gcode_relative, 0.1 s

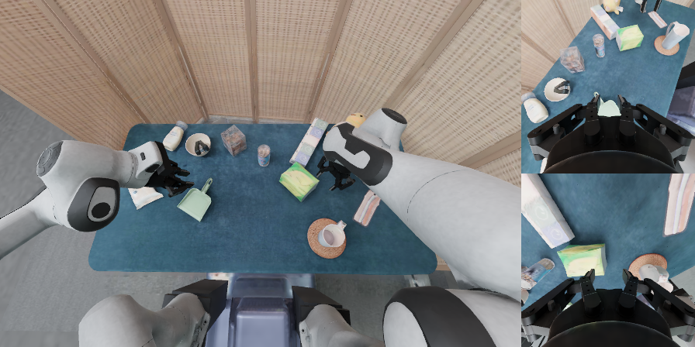R 497 -240 155, -19 25 -95, -73 -68 -3, 57. L 432 248 262, 25 -40 -88, -85 -52 0, 35. Camera 213 -18 869, 39 4 -92, 7 -100 -1

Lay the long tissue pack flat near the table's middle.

T1 G91 G1 X12.5 Y1.4 Z-1.9 A-0.6 B-0.6 C1.1 S57.6
T2 G91 G1 X0.0 Y0.0 Z0.0 A0.0 B0.0 C0.0 S35.5
